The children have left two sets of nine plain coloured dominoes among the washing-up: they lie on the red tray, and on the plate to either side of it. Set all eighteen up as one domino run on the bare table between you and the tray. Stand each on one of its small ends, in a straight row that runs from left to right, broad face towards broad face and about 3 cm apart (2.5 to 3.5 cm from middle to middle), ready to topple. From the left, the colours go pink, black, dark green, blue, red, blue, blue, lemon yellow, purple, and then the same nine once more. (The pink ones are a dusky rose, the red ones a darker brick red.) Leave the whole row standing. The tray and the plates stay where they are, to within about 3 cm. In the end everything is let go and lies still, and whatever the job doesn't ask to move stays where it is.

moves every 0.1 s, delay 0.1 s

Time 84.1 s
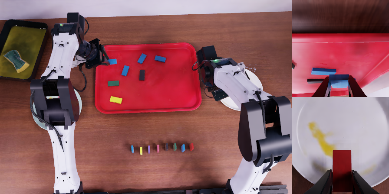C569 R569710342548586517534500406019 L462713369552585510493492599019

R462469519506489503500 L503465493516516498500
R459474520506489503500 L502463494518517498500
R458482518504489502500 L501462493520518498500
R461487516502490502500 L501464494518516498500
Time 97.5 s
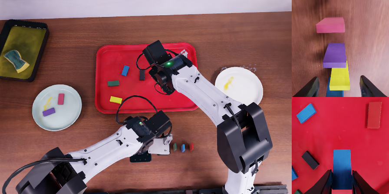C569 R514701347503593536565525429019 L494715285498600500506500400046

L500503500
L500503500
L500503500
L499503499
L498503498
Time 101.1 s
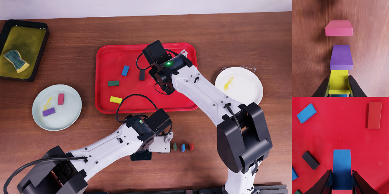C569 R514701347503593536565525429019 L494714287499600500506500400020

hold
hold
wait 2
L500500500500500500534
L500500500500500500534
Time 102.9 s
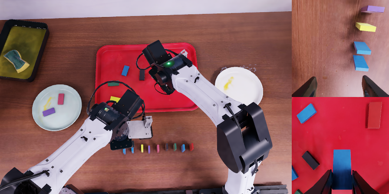C569 R514701347503593535565525429019 L477701296508600505518504402047

L464493507501502493500
L464495506501502493500
L465497506501503493500
L467498506502503492500
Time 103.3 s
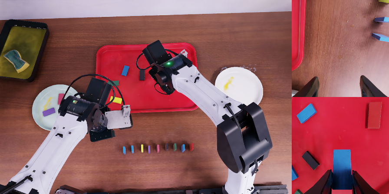C569 R514701347503593535565525429019 L463698302512599507523504403046

L468498507503503492500
L468497508503503492500
L469498510503503492500
L469499514503503491500
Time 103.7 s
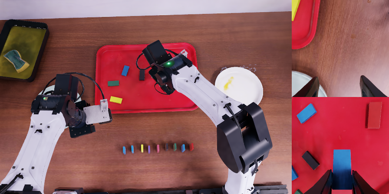C569 R514701347503593535565525429019 L449698305518598510528505404046

L470499516504503491500
L470499517504503491500
L470500517505503492500
L470501518505502492500
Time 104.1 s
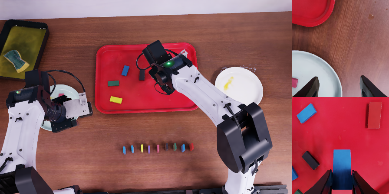C569 R514701347503593535565525429019 L435699311524596512531504405046

L470503517505502492500
L469504518505501492500
L470505517505501491500
L470508517505500491500
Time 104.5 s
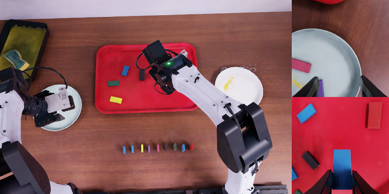C569 R514701347503593535565525429019 L420701317530594516534505406046

L471510518505500492500
L473511517505500492500
L484507513504501494500
L489509510504501494500
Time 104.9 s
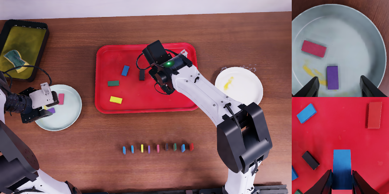C569 R514701347503593535565525429019 L410706321535592519537505407046

L492511509504500494500
L492514509503499494500
L493513508503499495500
L495508508504500496500
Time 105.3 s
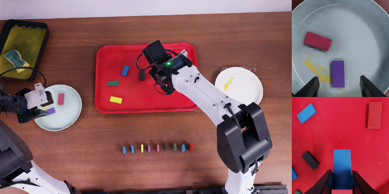C569 R514701347503593535565525429019 L407711322538590519538504408046

L498506507504500497500
L500507506503500497500
L501508505503500497500
L502509504502500497500
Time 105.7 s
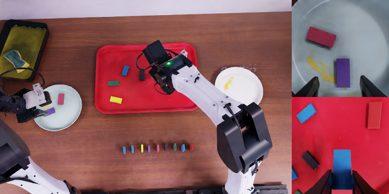C569 R514701347503593535565525429019 L405713323539590521538505408046

L502509503502500497500
L503509502502500497500
L504506501502500497500
L505504500501500496500
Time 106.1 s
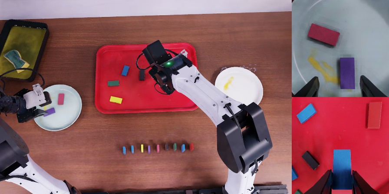C569 R514701347503593535565525429019 L404714324539590522538506408046

L506504499500500496500
L506504499501500497500
L505503500
L506502499501500497500
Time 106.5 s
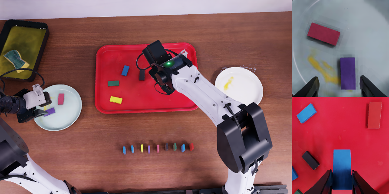C569 R514701347503593535565525429019 L404715325539589523538507408046

L506502498500500497500
L505503497
L504503497
L503502498
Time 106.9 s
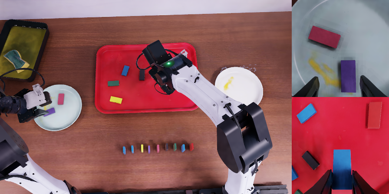C569 R514701347503593535565525429019 L406715324541588523539506408046

hold
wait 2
R502500497500501501500 L502509497497500498500
R504499495499502502500 L503517495495499497500
R507499489497503504500 L504520494494499496500
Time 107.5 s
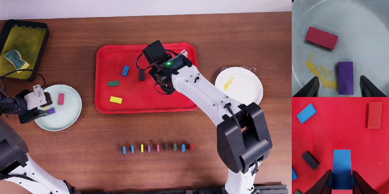C569 R514701347503593535565525428019 L406717324543588521539503408046

R510499484496503506500 L504518494495500496500
R514498476494504509500 L502511496497500498500
R516493472494505511500 L501506498
R516491470494506513500 L500503499
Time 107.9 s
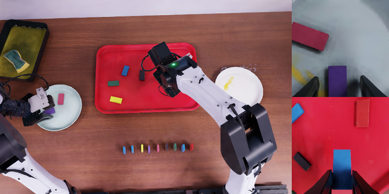C569 R520702341499596529560524424019 L407721322546587518539499408046

R515492469493506514500 L500503499
R515495467492506514500 L500503498498500500494
R514497466492506515500 L500503498498500500494
R514497465492506515500 L500503498498500500488
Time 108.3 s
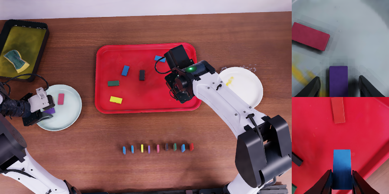C569 R526701333490597523551525418019 L407721323546587519539499408038

R514497466492506515500 L499503498498500500488
R513498466492506515500 L499502499499500500488
R513499465491505515500 L498501499499500501488
R512500464491505515500 L497494501501500503488
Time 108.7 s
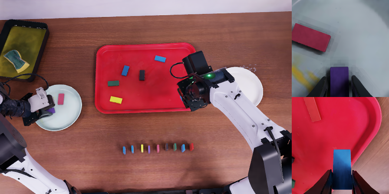C569 R532701326481597518542524413019 L407721323546587519539500408022

R511500465491505515500 L495487502503500504488
R510501464492505515500 L496482502504501505489
R510501464492504515500 L498477503505501506494
R510502464492504515500 L506470505505501507494
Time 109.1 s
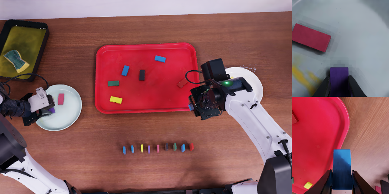C569 R538701318471595512531521407019 L407721322545587519539500408019

R509502465492504516500 L515464508505501506494
R506503467493502515500 L527463512505500505504
R504503469495501514500 L538466514503499503500
R501502473496500512500 L538471513502498502500
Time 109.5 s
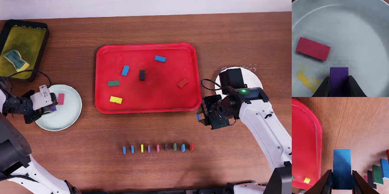C569 R544702310460592507522516404019 L414715324542589518536502407019

R501503473496500512500 L538474514502496502500
R501504474496501512500 L538476514502495503500
R501504474496501511500 L539477513501495503500
R500505474497501511500 L540478514501494502500
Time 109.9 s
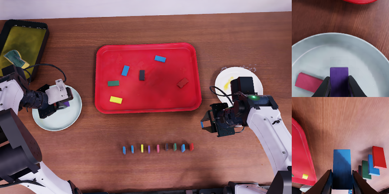C569 R547704303453588503516512402019 L427712327541590517536501407019

R500506474497501512500 L541480514501493502500
R499507474497501512500 L539482512501493502500
R497510476497501512500 L540482512501493502500
R495511477497501512500 L541483513501492502500
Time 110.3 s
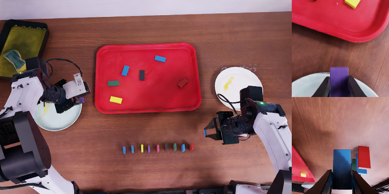C569 R549707297446584501510508401019 L440711330538591515539499408019

R494512478497501511500 L540483513501492502500
R492513482497501511500 L541484512501492502500
R490515485497501511500 L540484513502491502500
R489514488498501510500 L539483514503491502500
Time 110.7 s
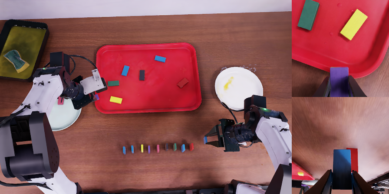C569 R549711293440580499507504400019 L454711333535593514542498409019

R489512489498501509500 L540484515503491502500
R490510491499501507500 L540484517503490502500
R491509492499500506500 L539485519504490501500
R492506492499500505500 L540486522505490501500
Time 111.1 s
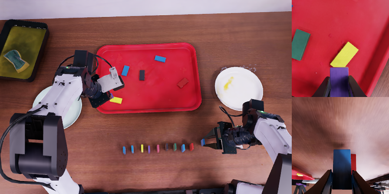C569 R548714292437577499506503400019 L468712335531594515547498412019

R492504492499500505500 L541489523505489500500
R493502492499500505500 L541490522504489500500
R493501492499500504500 L542489522505489498500
R493501492500500504500 L543489523506488497500
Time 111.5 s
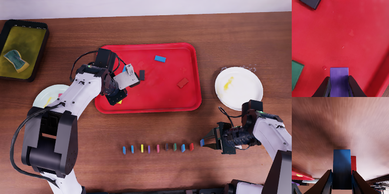C569 R548715292436577499505503400019 L479714338528595517553499415019

R494501493500500504500 L542488522507488497500
R495500495500500503500 L543489522507488495500
R497499498 L544491522507488494500
R498499499 L543491521507488493500
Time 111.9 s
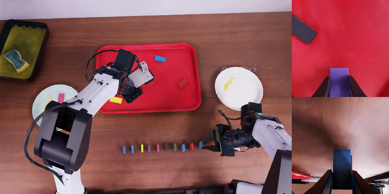C569 R546715290434575498505501400019 L492716342528593523560502420019

L543496520506488492500
L543499520506487490500
L531495517505490491500
L522496512504492493500
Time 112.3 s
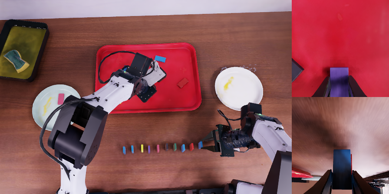C569 R546715290433574498505502400019 L504721346532590529568500426019

L516497512504493493500
L513500508503495495500
L509502502501497497500
L506501498
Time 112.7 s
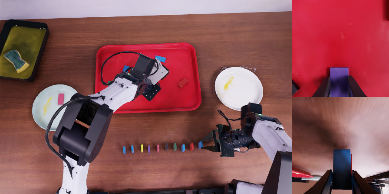C569 R546715290433575498505502400019 L506721349535587534571499430019

L505501497
L505501496
L504501496
L505501496499500500526
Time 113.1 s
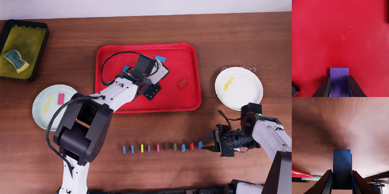C569 R546715290433575498505502400019 L506721349535587534571499430019

L505501496499500500527
L503501497499500500516
L500501498
L500496499500499500500
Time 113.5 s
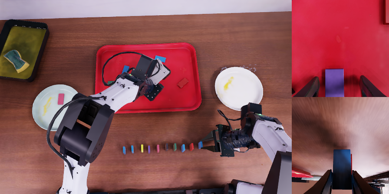C569 R546715290433575498505502400019 L507722349536587534571499429045

L501491499501499499500
L504482500504500498500
L507473500506501497500
L519464501510502494500
L531455504513503491500
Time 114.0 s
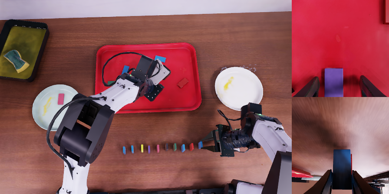C569 R546715290433575498505502400019 L508721348536587535571499430045

L532453507513503490500
L535455509514503489500
L538460512514503488500
L539465510513503488500
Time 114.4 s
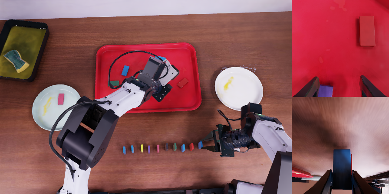C569 R546715290433575498505502400019 L519716349544579542568501427045

L535476507510502489500
L529485507508501491500
L522494506505501493500
L518497505504501494500
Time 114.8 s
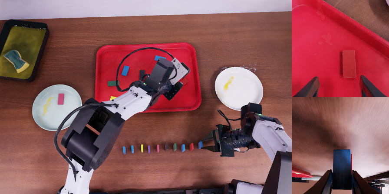C569 R546715290433575498505502400019 L528713350552571548567501426045

L515493505504501494500
L512492504503501495500
L510494503502501496500
L510496503502501497500
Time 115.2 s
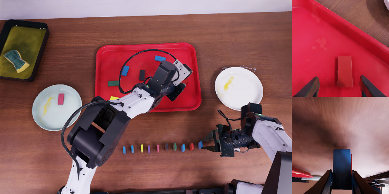C569 R546715290433575498505502400019 L530716351553569549568500426045

L510496503502501497500
L510494503503501496500
L509490504503501496500
L507488503503501497500
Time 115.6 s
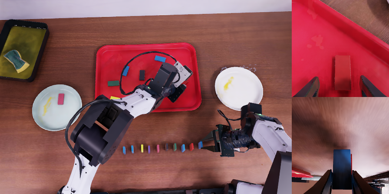C569 R546715290433575498505502400019 L532718351554569549568499426045

L506489502503501498500
L506489502503501498500
L506489502503501498500
L506489503503501498500
L504490503
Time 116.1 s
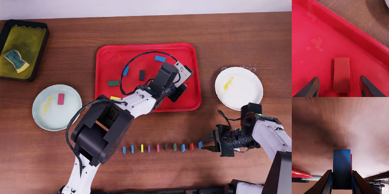C569 R546715290433575498505502400019 L532718351555568549568499426045

L503490503
L503491503
L503491502
L503492502
L503492502
L502492502
L502493502
L502493502
L502493502
L501493502
L502493502
L501494502
L501494502
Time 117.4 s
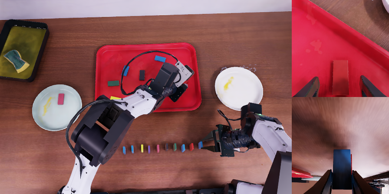C569 R546715290433575498505502400019 L533717351555567550567499426045

L500496501
L500496501
L500497500
hold
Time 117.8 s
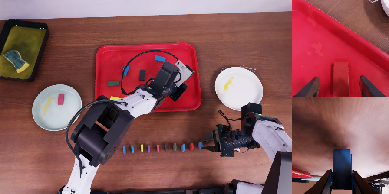C569 R546715290433575498505502400019 L533716352555567550567499426045

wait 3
R500502499499500501500 L499509498498500501500
R499503498497500501500 L499517496497501502500
R499505497496499501500 L499521496496500502500
R499505497496499501500 L498525495495500503500
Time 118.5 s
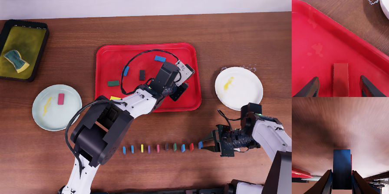C569 R546715290433574498505501400019 L533716352556566550567499426045

R499504498497500501500 L498526495495500503500
R499503499 L497527495495500503500
R499503499 L497526495495500503500
R499502498 L497527495495500503500
